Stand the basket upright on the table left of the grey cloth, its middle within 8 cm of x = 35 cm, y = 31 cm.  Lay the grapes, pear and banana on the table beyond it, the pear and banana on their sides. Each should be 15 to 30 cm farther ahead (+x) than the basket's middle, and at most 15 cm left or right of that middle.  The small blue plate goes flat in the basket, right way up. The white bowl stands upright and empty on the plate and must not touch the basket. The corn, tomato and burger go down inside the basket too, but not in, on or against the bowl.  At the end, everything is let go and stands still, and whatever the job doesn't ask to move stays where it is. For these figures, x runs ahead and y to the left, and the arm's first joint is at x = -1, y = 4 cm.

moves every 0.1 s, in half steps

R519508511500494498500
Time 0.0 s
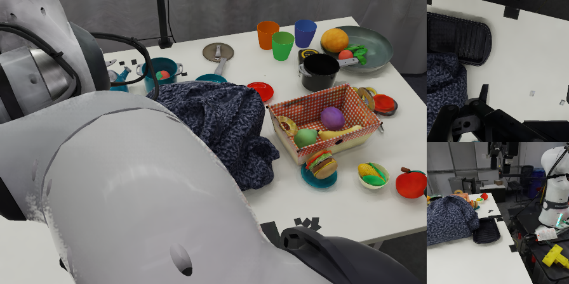C548 R445646370500600508411504455088e507564262

R539514522500488496500
R564522534500482494500
R580528545502476494500
R587532549502474494500
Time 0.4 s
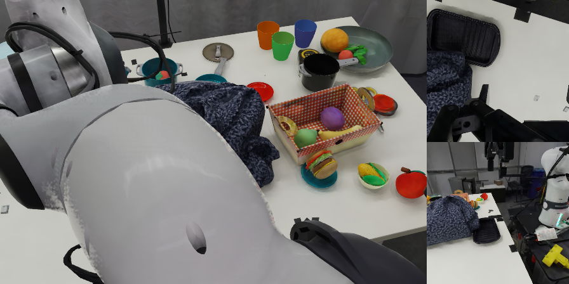C548 R453648373502600507415505448088e508563264

R589532551504474494500
R587532551504474492500
R587532549504472492500
R587532549504472492492
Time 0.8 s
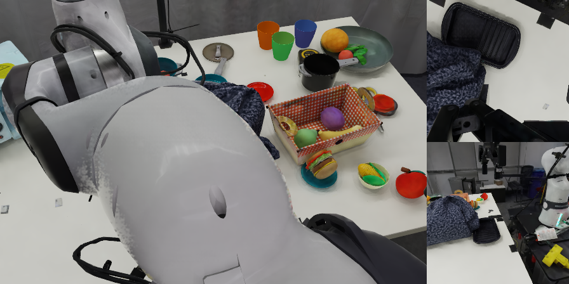C548 R465653380504600508422508438087e508562266

R587532549504472492492
R587530549504472492492
R587530549502472492500
R587530549502472492500
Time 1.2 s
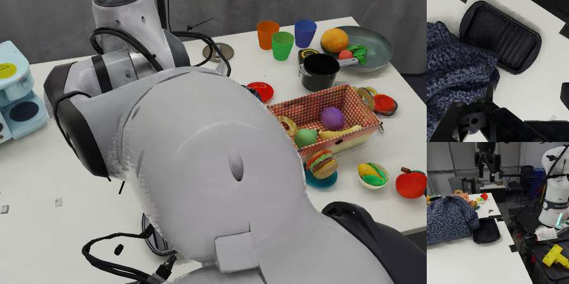C548 R477657386506599509431511429078e508561269

R587532549502472492500
R587532551504472492500
R587532549504472492500
R589532549505472490496
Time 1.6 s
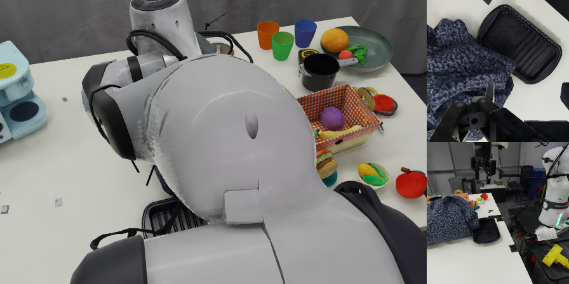C548 R489662393508599511441514421078e507560274

R589532547503472490500
R587530549503472490495
R587530551502472492500
R589528553502472492500
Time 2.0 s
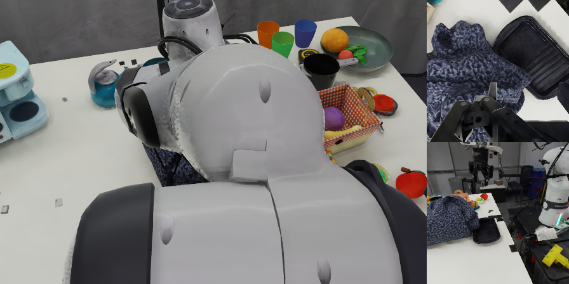C548 R501667399509599513452516414072e507558280

R591526555503474490500
R593524555503474490500
R591524557503472490500
R593526557503472490494
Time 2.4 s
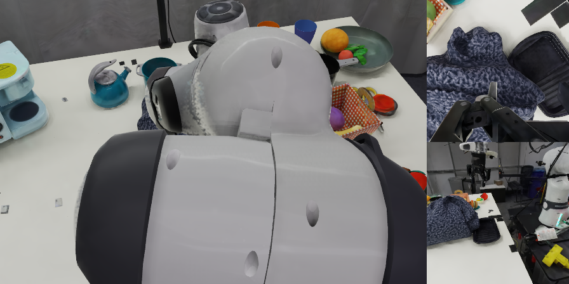C548 R512671405510598515463518409071e507557287

R593526557503472490494
R595526557503472488494
R593526557503472488500
R593526555503472488500
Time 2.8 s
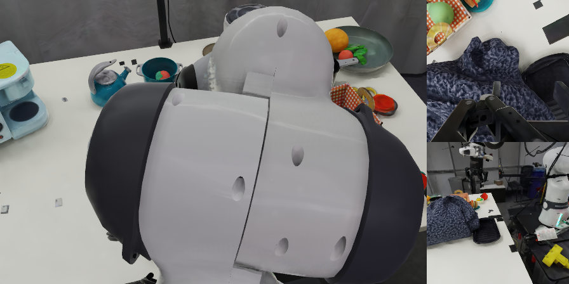C548 R525675412512598517476520405065e506557296

R593528555503472490500
R591528557502474492500
R587528557502474492500
R585528559502474492495
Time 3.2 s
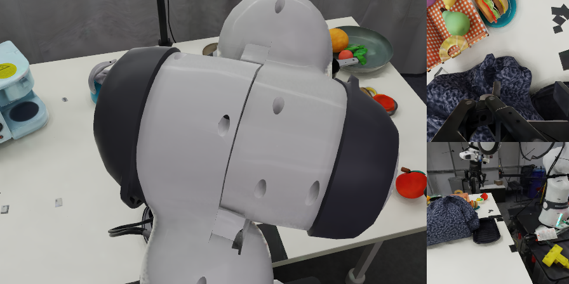C548 R538679418513597520489521403064e505557306

R583528561502474492495
R585528561502474492495
R587528561503472490500
R589528561503472490500
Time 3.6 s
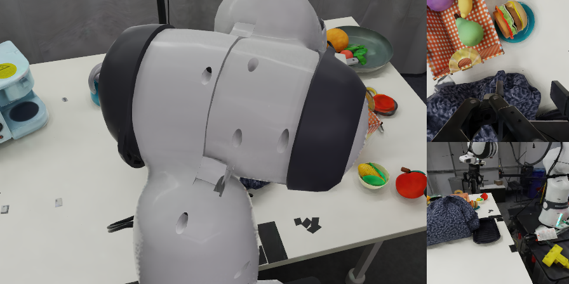C548 R549684425513597522502522403058e504560318

R591528559503474490500
R595528557503474490500
R593530557503474490500
R591530559503474490495
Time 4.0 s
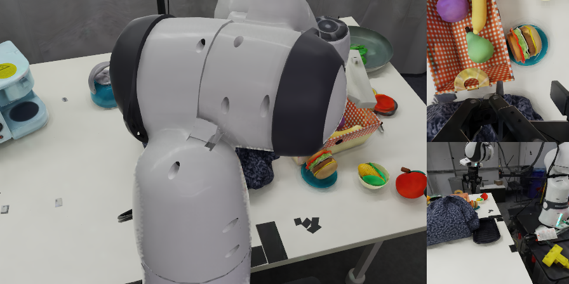C548 R561688431514596525515522404058e503564329

R587530559503474490495
R563522548502480492500
R558518543502482494500
R550514541504484496500
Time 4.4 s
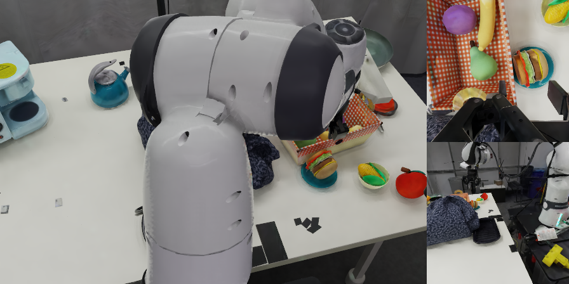C548 R570692436515596525525521406053e506569338

R548512539504484496500
R544510535504486496500
R538508530504488498500
R530506528504490498500e533514512
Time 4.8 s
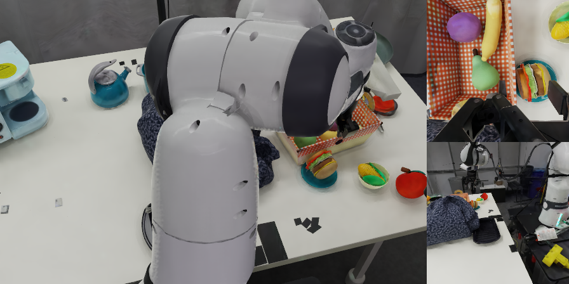C548 R576694439515595527531521407053e509572342

R525504523504492498500e536512508
R525502521504492498500
R523500515502494498500
R521500515502494498500
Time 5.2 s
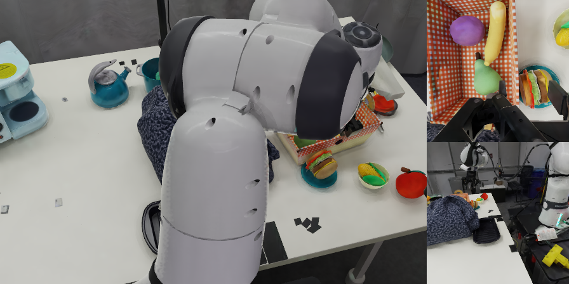C548 R578695441514595528533522408053e512573342

R521500515502492496500
R517500513500492498500
R517500511500494498500e528504496
R514498509e526502493
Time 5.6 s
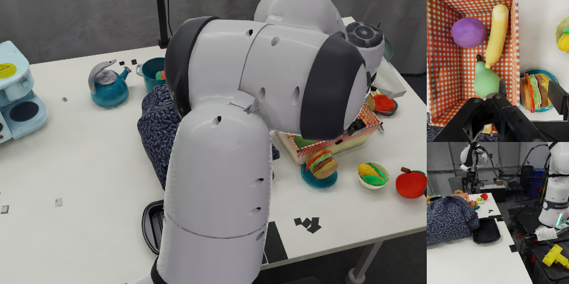C548 R579695442514595528536522409053e513574343

R514498507
R512496505
R508494506
R504496508
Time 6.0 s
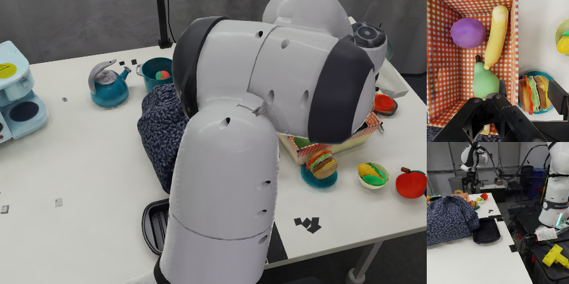C548 R580695442514595528537522410053e515574342

R506496506
R506496504
R506498502
R504500502
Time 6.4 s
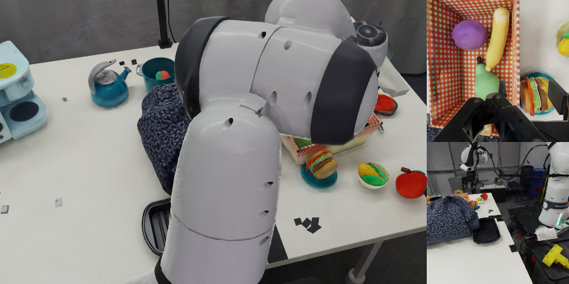C548 R581695443514595529536522409053e516574342

hold
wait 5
R506520506
R511542513502496500500
R517566521
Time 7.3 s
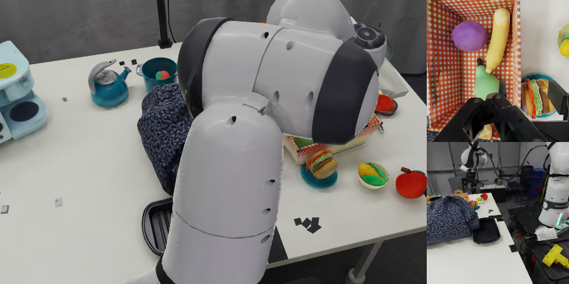C548 R581698444515595529536522409053e517576344

R521582527500494500500
R520584529500494500500e552556539
R516574531502494500500e552552531
R515554525
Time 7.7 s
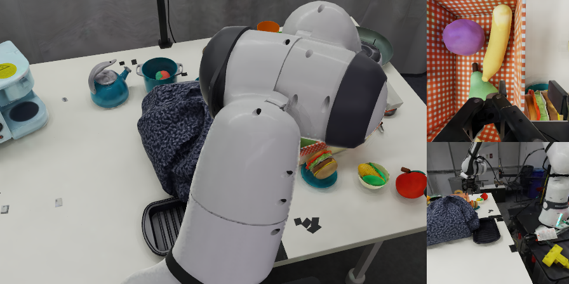C548 R583710447514595529538522410053e523583349

R515542519
R511532517
R505528516
R503524514
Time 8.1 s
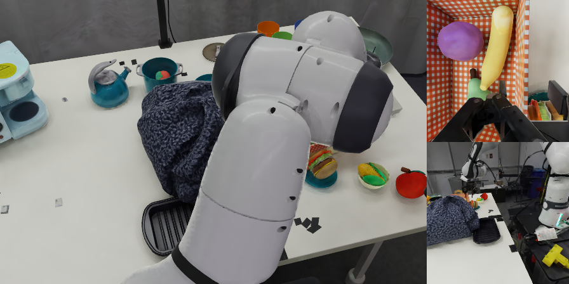C548 R585715449514594530538523410053e526587352

R503520510e524516501
R504518508e526514499
R506518506
R508518504
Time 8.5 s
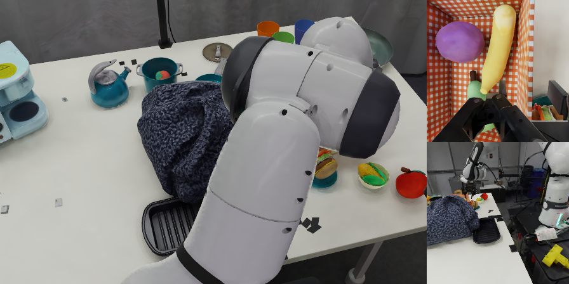C548 R585718450514594530538523410053e529589352

R506518506
R502514506
R500510504
R500506502
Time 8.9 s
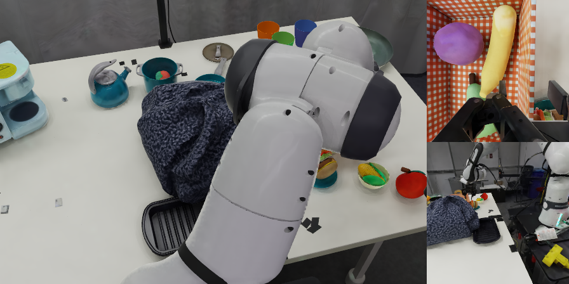C548 R586719451514594530538523410053e530590353

hold
R500500500500500500460
R500500498500500500460
R500500498500500500460
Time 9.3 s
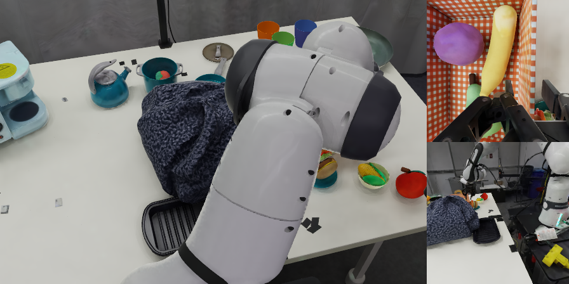C548 R586720451514594530538523410035e530591353

R500500498500500500461
R498500498500500500470
R498500498500500500481
R498500498500500500491
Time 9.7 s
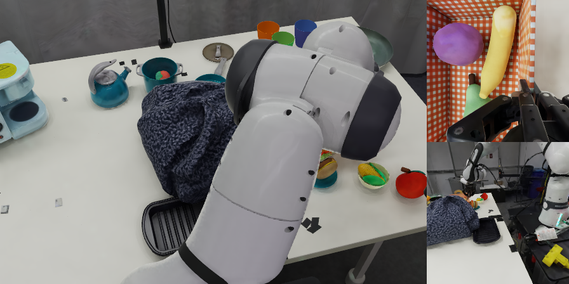C548 R586720451514594530538523410006e530591353

R498500498500500500495
R498500498500500500495
R498500498500500500495
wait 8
R498482504
R497462510
R493436522
R490410533
R478376531
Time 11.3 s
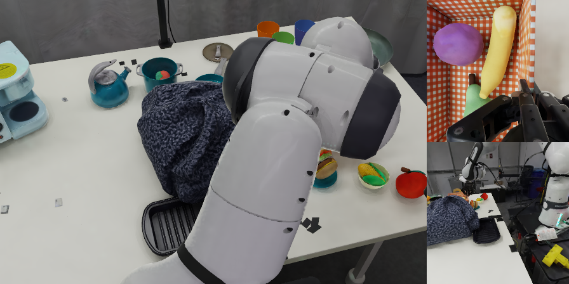C548 R585714454514594531539524411006e529588352

R471352524
R462336506
R459328490
R455346477
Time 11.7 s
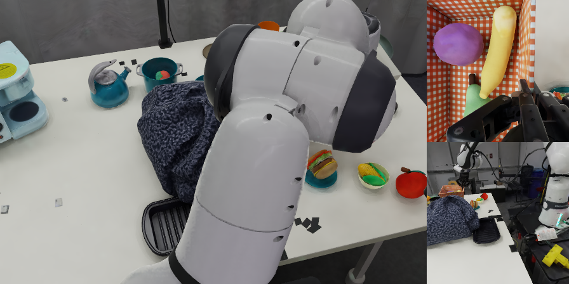C548 R580693458514594532539525411006e523580346

R454364467494502500495
R438378458494504502495
R426382454494504502495
R407386449
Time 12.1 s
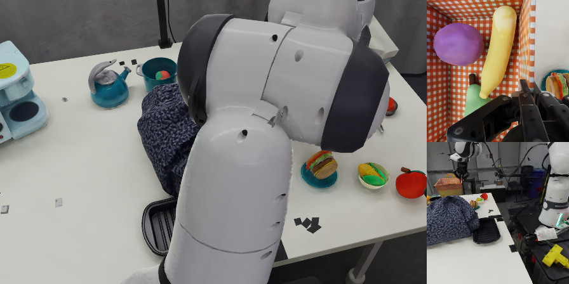C548 R572677455514594531538524411006e516571337

R395388444
R395404442
R401422442498504500495
R411436445
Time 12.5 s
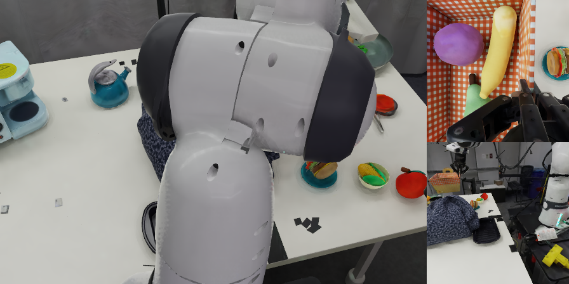C548 R557665451515594531538523411006e509564327

R413446447
R413448449
R414448453498504502495
R413448453
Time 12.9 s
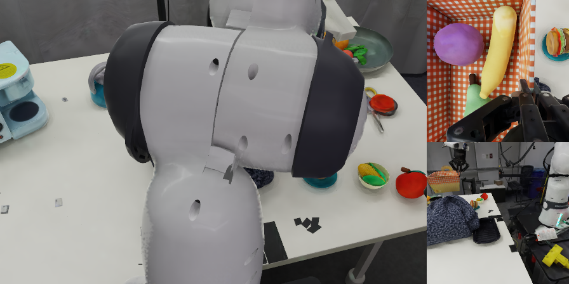C548 R544660445515594530538523410006e504560319

R411450453
R412454455500504502495
R411458453
R411462453500506502495
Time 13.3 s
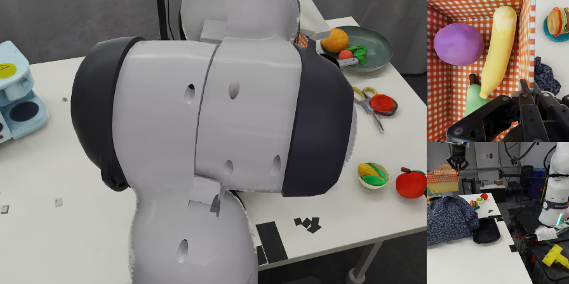C548 R531657441515594530537523410006e500558311

R412464455
R412466455
R412470455
R414472455
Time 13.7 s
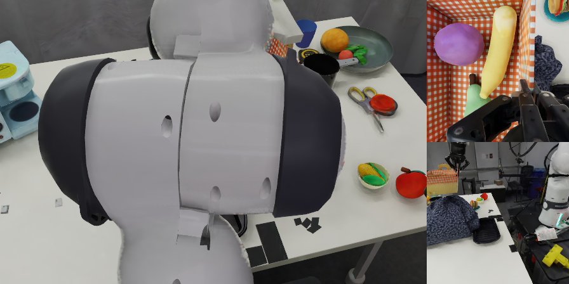C548 R517656436515594530536523409006e496557305

R414474455500504500495
R414474457
R416474459
R414474459500506500495
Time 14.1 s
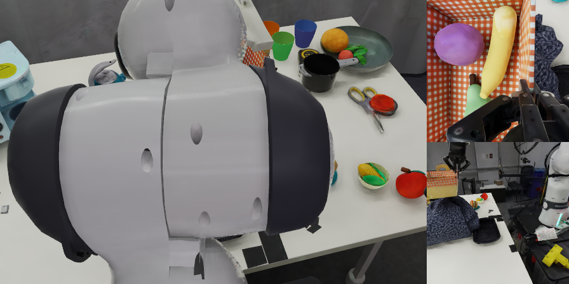C548 R503656431515594529535523409006e493556299

R414472459
R416472461
R416472461
R416472461
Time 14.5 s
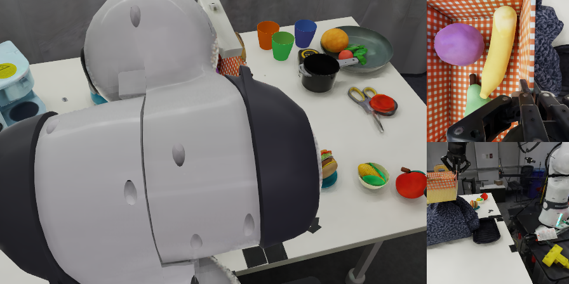C548 R489656426515594529534523409006e491556295

R418474461
R416474461500506500495
R414476463
R414476465
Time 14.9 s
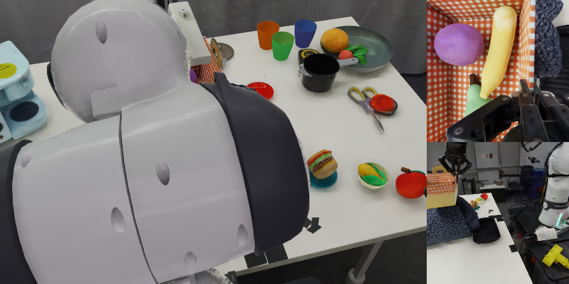C548 R476656421516594529533522408006e489557292

R414482465
R414486465
R418488465
R420496467502504500495
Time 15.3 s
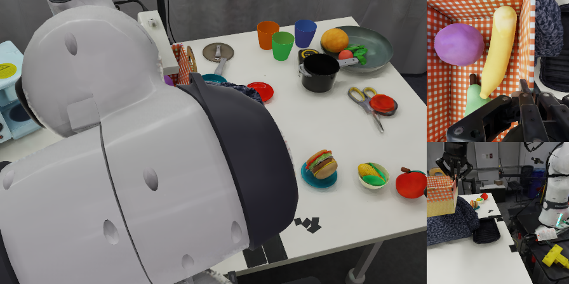C548 R463658416516594529533522408006e487557290

R422502470
R421510472
R421516474500504500495
R419522477
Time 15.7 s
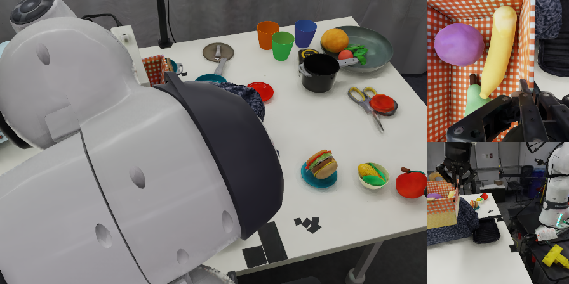C548 R452662410518594529532522408006e485557290

R417526481
R417530485502504504495
R412530489502504504495
R410530491502504506495e503500556
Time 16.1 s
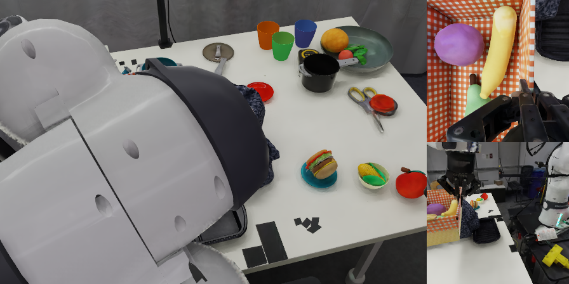C548 R441670405519594528531522407006e484557294

R408530493502504506495
R408530493502502506495
R408530493502502506495
R413532485
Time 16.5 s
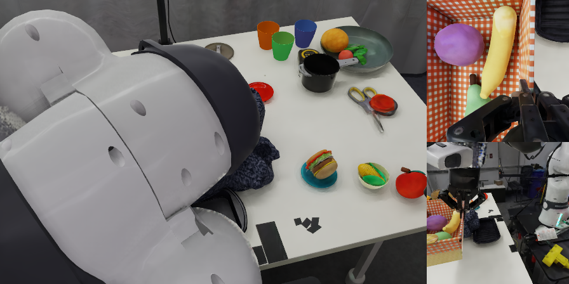C548 R430677400519594529531522407006e483558301

R417534479500504506495
R426536470500504504495
R432538464
R444538457
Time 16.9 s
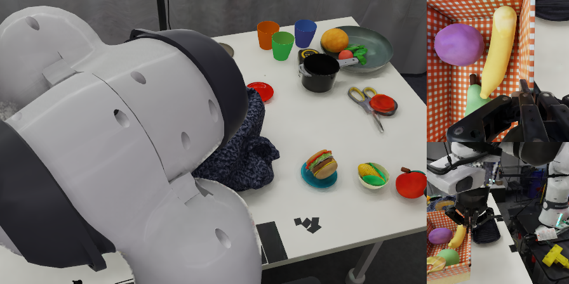C548 R422685393519594528530522407006e482558307

R453538451502504504495
R467538444502504504495
R479536439502504504495
R488534435
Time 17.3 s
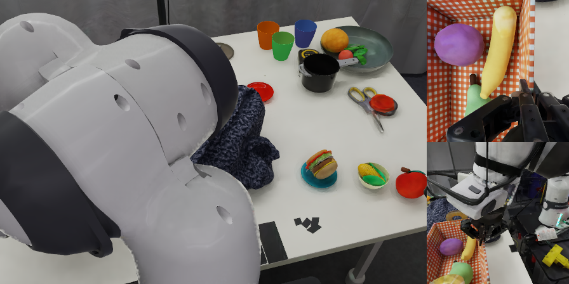C548 R418694382518595527529521406006e481559310

R494532436
R496532436504504502495
R496530436506504502495
R495532438506504502495
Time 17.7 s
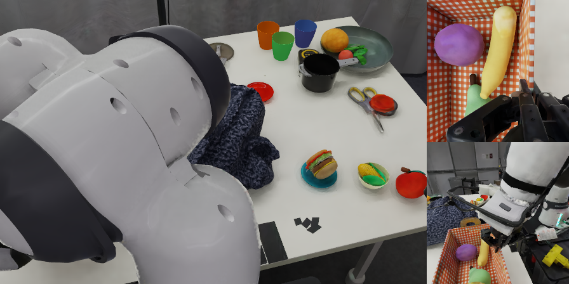C548 R419701370519595527528521406006e480559309

R493534438506504502495
R493542450
R490546461
R487540475
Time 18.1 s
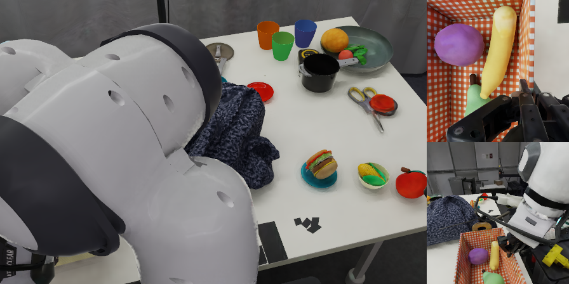C548 R420709360519594529528523407006e479560312

R485538489
R482534501
R481528509
R481522515
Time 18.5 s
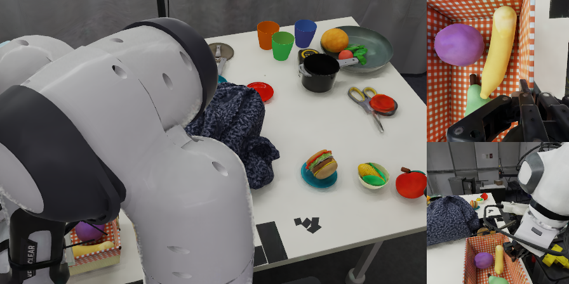C548 R421715357519594528528522406006e478562319

R479514519
R479510521
R479510523
R479510525
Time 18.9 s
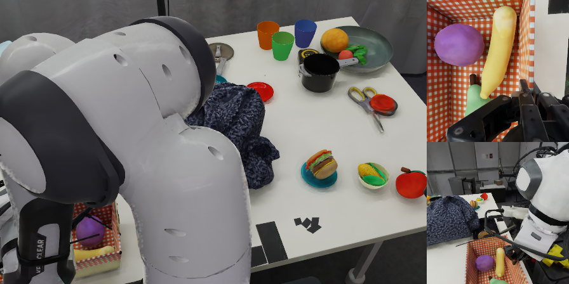C548 R420718356518595527527522406006e478564323

R481510525
R483506525
R485502523
R487500523
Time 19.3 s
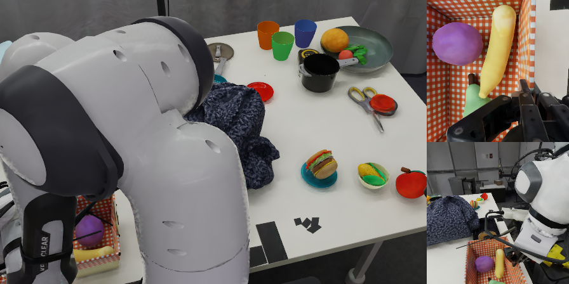C548 R420719356517595527527522406006e477565325

R489498523
R489498523502502498534
R489498523502502498534
R489500521502502498532
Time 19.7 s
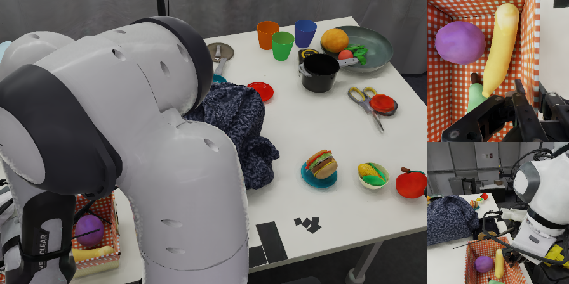C548 R418719358517595528526523406022e477565326

R495500514502502496522
R500500506500500496513
hold
hold
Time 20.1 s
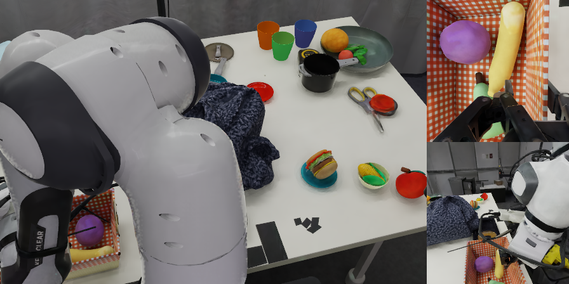C548 R418720359518594528526523406040e476566328

R504498498
R504498498
R502498498
R502498498
R502498498
R502498498
R502498498
R502498498
R502498498
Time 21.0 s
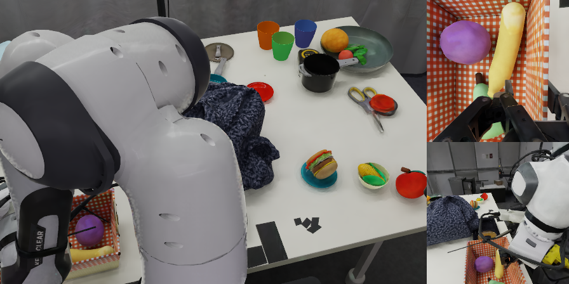C548 R418720360518594528526523406040e476566328

R502498498
hold
hold
hold
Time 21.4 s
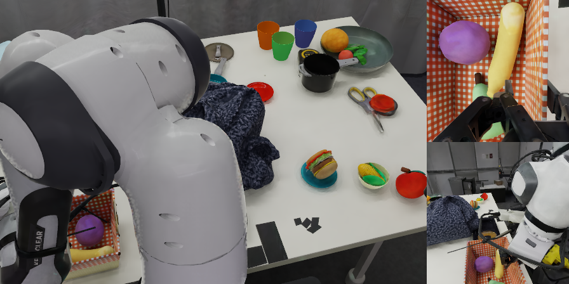C548 R418720359519594528526522406040e476566328

hold
hold
hold
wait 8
R496480494
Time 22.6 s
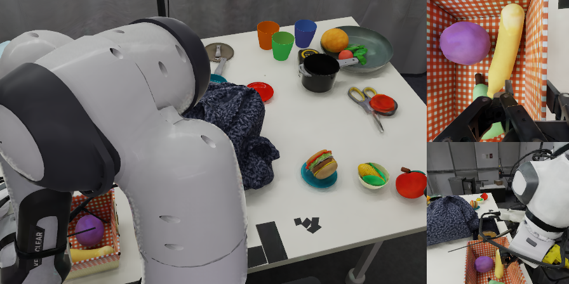C548 R418719359519594528526522406040e477565326

R493458488
R489442489502506502500
R488434495504510502500
R494446504504524500506
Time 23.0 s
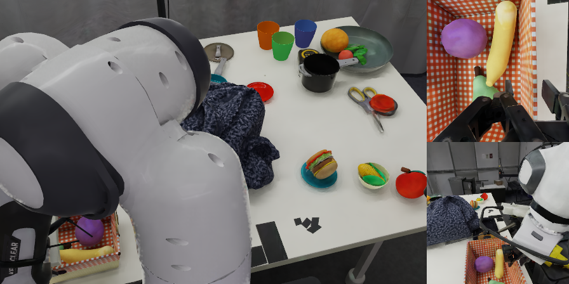C548 R415712356519595526521521405041e477562319

R499462510504536500506
R499478514502546500508
R491486516500552502500
R483492517500556504507
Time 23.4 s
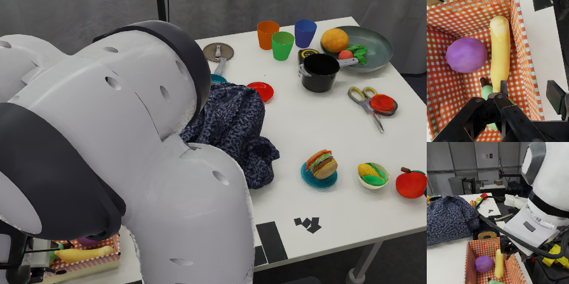C548 R417708357525594523502523403050e478561315

R479496517500558506500
R477502515498560506507
R477506515496560504505
R477508517496562504507
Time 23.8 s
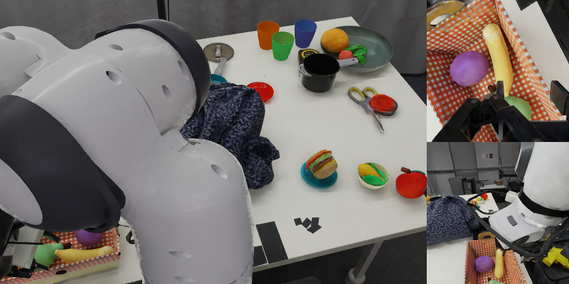C548 R416706359528594516475524406058e478562317

R475508517496562504500
R475510517496560504507
R475510515496560504500
R475510515496560504507
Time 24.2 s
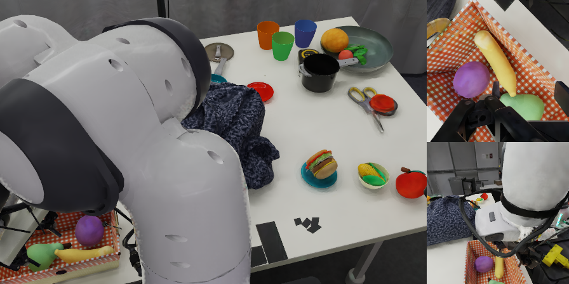C548 R414705361530595507449522417066e477563321

R477508515496560502500
R477508517496560502507
R477508517496562502500
R477508517496562502507
